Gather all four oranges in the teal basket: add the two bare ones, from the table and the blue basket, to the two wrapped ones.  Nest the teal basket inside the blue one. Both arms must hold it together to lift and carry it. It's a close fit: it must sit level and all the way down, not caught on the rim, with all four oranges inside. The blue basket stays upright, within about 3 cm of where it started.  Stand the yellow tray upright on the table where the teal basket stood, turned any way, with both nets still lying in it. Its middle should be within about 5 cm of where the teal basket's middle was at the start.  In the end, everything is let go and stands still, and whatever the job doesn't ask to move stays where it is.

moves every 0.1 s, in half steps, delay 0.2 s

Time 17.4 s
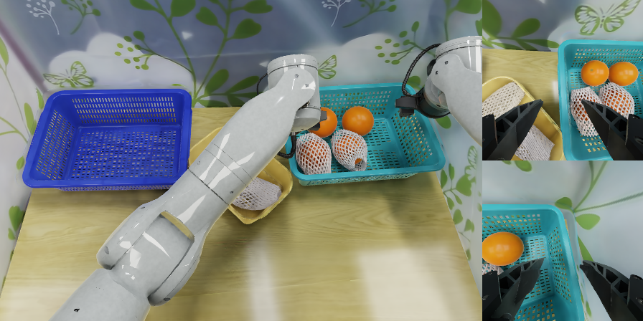C559 R611665373526589538597478486065e606594273 L530666365509591540599490502065e472618282

R506530500 L487522519502500506500
R504526500e493492510 L493520512
R502524502e493488510 L500516508
R506514502 L502514506
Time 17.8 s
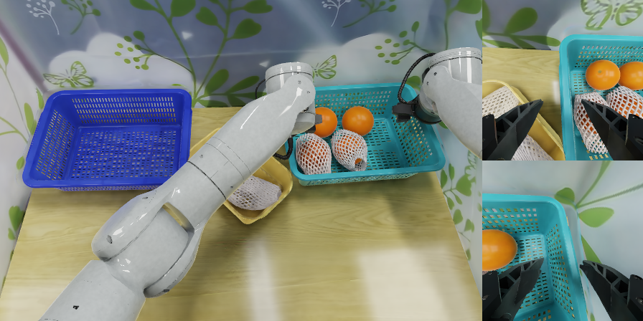C559 R612671374525589538597478486065e604595274 L529671368508592539600491502065e472615283

R502512502 L500510506
R502512502 L500508506e498486506
R502512500 L500506506e498484508
R502512500 L491506510
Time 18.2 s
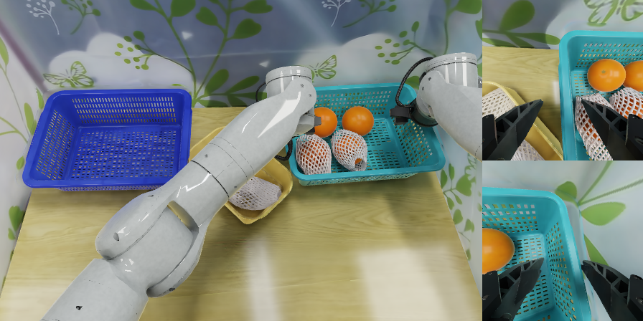C559 R612673375526589538597478486065e603594276 L530674369508592539600490502065e473613283

R502508500500500498460 L494504506500500502460
R500504498500500498460e498486504 L498500502500500500460
R496500498500500502460e498484504 L500496500502500500460
R486502497498498504467 L498496500502500500468
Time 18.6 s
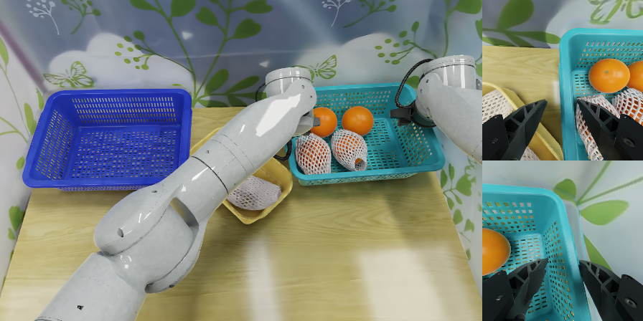C559 R614673375528588538596477485031e603594276 L529674370507592540600491502026e473612284

R488504497498498502471 L498498500500500502480
R490504497498498500472 L498498502500500502484e498488506
R492504500498498500472 L498500502500500502484
R492504500 L498498502502500502484
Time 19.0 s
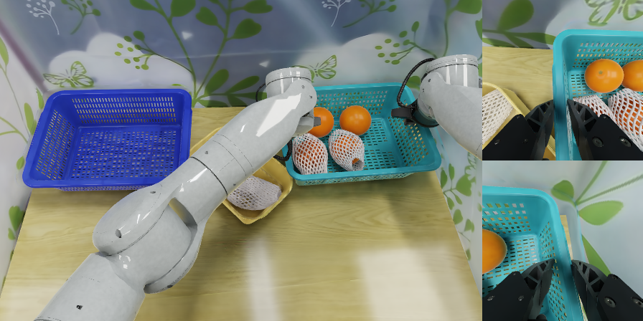C559 R613673375527589538596477485029e603593276 L529674369507592539600491502017e472612284

R492504500
R492504500
R492502500
R494502500
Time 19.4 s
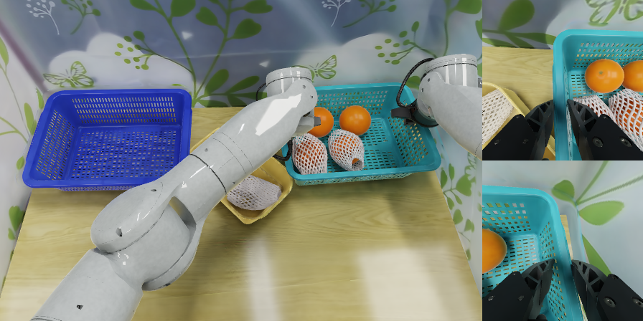C559 R613673375527589538596477485029e603593276 L529674370507591540600492502017e472611285

R494502500
R494502500
R494504500
R494502500
R494502500
R494502500
R494502500
R494502498
R494494500 L498490500
R494484500 L498482500
R496462502 L500464502
R500442504 L502446504
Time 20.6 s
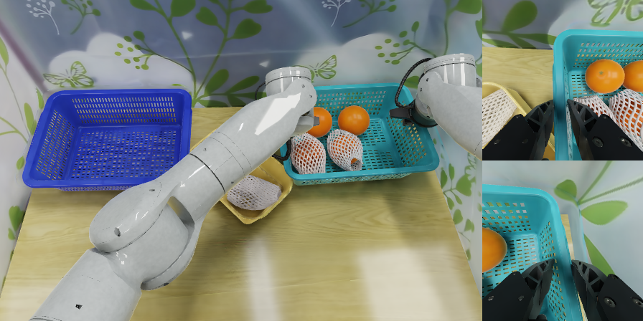C559 R612673374526589537596477487028e603592276 L527673369505592540600493503017e471610285

R496410504504504502490 L498414508500502500490
R492390496504508504490 L493394510500504502490
R480388493508510504490 L481396513504506504490
R471400488506510504490 L470410508502506504490
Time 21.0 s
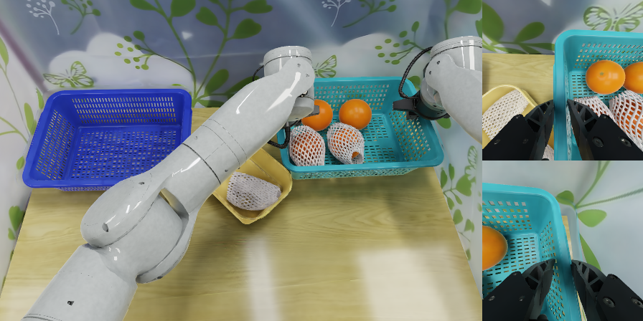C559 R610660372526590534596478484027e605588274 L525659370505592538600494502017e469607287

R451416483506508504490e507464488 L452428508500506504490e451464520
R439422483506510504490e503464490 L441434509502506504490e439464519
R433440485506508502490 L433450509504506506490
R436454491506506500490 L438464505502504504490
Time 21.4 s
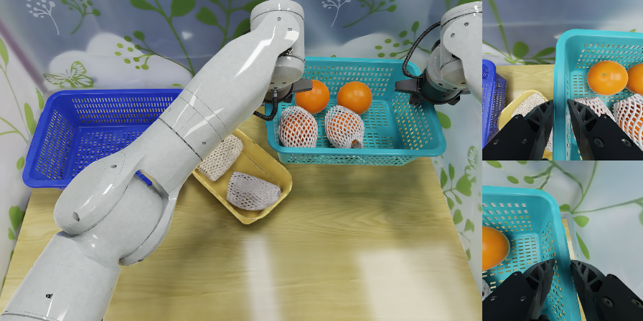C559 R598643366525591533595482476025e606582272 L514643371503592538600498497018e460600290

R436464489504506502490 L440472503500504504490
R462472498 L464480504
R458476500 L460484504
R444478493502504502490e485472511 L446486499500500502490e444476501
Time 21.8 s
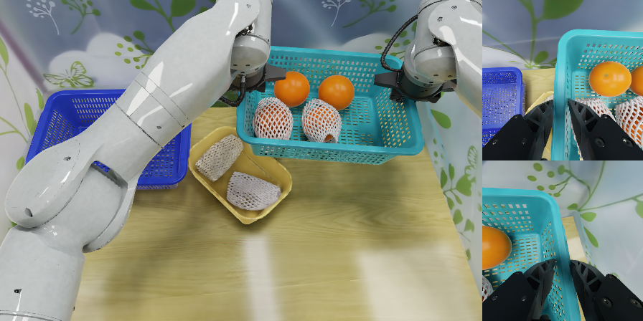C559 R588639364525591533595484473025e605579273 L504638372501593538600501495019e449596292

R428474494504504504490e481468515 L432482503502500504490e438472499
R458474500 L460484504
R458480502 L460490502
R444484499504502502490 L446492499500500502490
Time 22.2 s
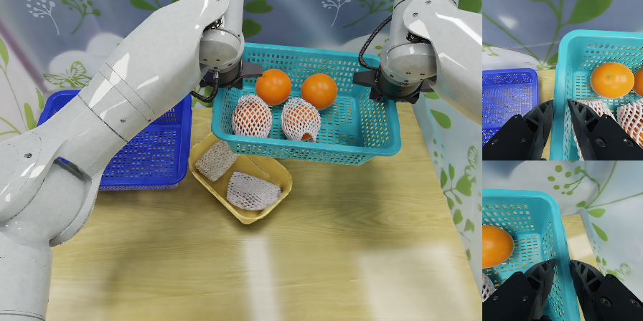C559 R576637362524591533595485471024e602575275 L492636372499592538600503495020e440593291

R428484500 L430490500e444472489
R456484502e479474513 L458492500e460464492
R454484504504500502490e477472513 L454490502502498504490
R444482503 L446492499
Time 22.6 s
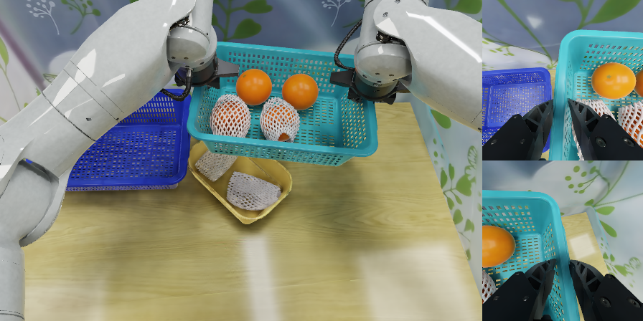C559 R564636360523592533595487471023e598572279 L480636372497593538600505496021e430590289

R428484504504500502490 L430494500500498504490
R454486504 L456496500e471472488
R456488504 L456496500e469466486
R440490505502502502490 L440492501502498504490
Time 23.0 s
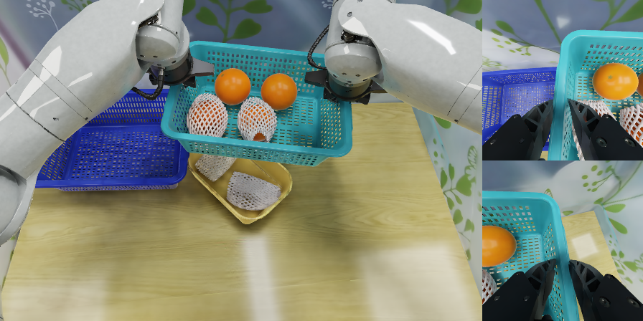C559 R554636360522592534595488471022e593569283 L470636371495593537600506497022e423587287

R425490508504500504490 L428494500502494504490
R456490506 L458496500
R454490508 L456498500e477472485
R439492509502500502490e461488520 L442498499500498502490e469466480
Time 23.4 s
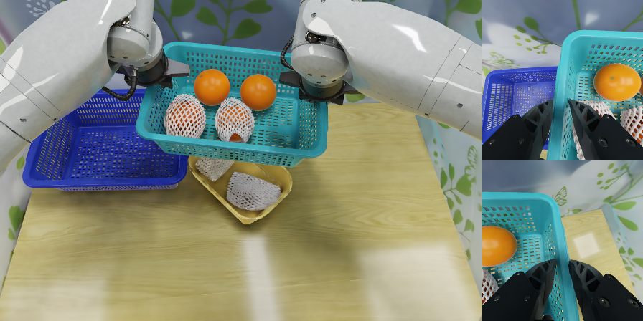C559 R541636360521592534595489471022e585568288 L457636371493593537600508499022e415583283

R423492510504498504490 L424494500500494504490
R456490508 L458496502
R455490510504498502490 L458498500502496502490
R441492511502498504490 L444498499502496502490e477478481
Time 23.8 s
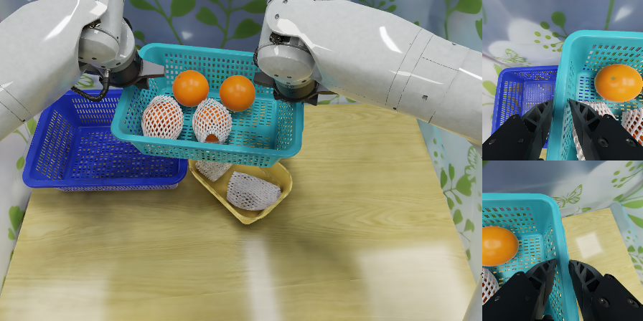C559 R530636360520592534596490472022e578567291 L445636371490593536599510501023e410580280

R425494510 L428500498500494502490e473476479
R451492510 L452496502
R451492512504498504490e471514515 L454498502502496502490
R439494513e461518518 L442500501502494502490
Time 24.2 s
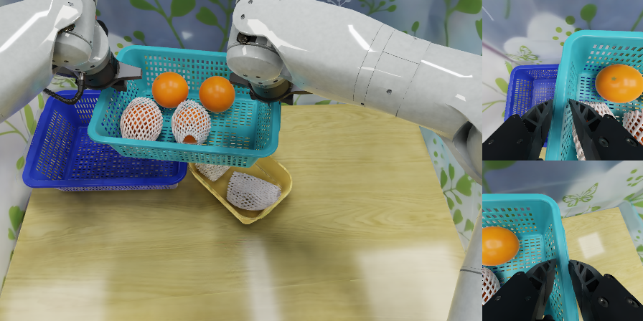C559 R519637361518592534596491474021e571568294 L435637370487593536599512504024e406578277

R425496512502496504490 L428502498500492504490e479492483
R453494510 L456500500e491486490
R451492512504498504490 L454496502500496502490
R437494515504498504490 L440498501502494502490
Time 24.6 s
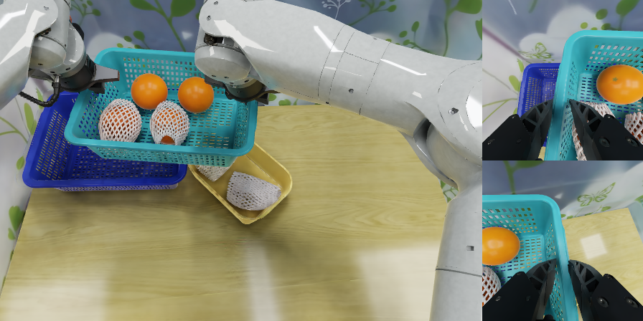C559 R507638362516592535597492476021e561571298 L422638369484592535599515508024e402578274

R425496516504496504490e443524513 L428502498502490502490
R453494512e466522508 L456502500500494500490
R451498510500498506490 L456504500500494502490
R439498515502496504490 L442504499500492502490e493490490
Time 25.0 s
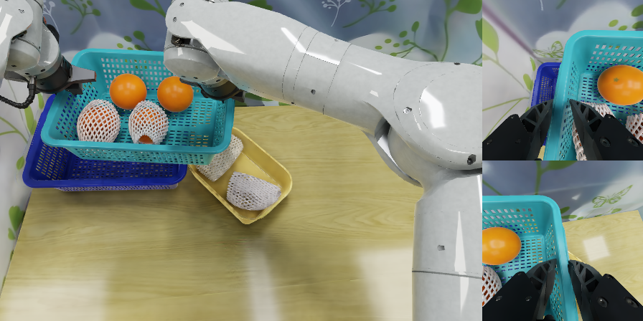C559 R496639364514592536598494479020e552573299 L411638369480592534598517512025e400577271

R429498514502496504490 L432504499500492502490e491488488
R449494511 L452498500502494502490
R461494512502498504490e468520500 L464498500502494502490
R463496512e470522500 L466498502502494500490
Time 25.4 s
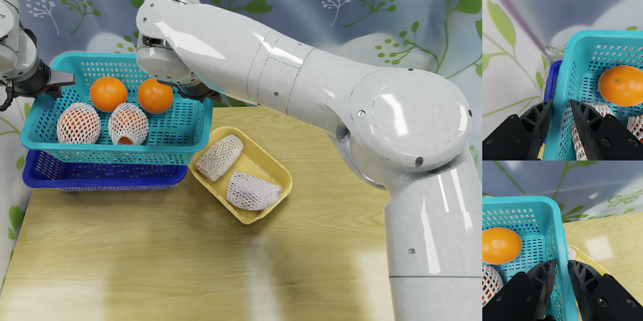C559 R485640366512592537598495482020e543576300 L400640368477592533597518516026e398577270

R462498508500498506490 L468500500500494500490
R470496508 L474502501e502484498
R478494509 L480498503502498500490e504480500
R480492509502500502490 L484492503
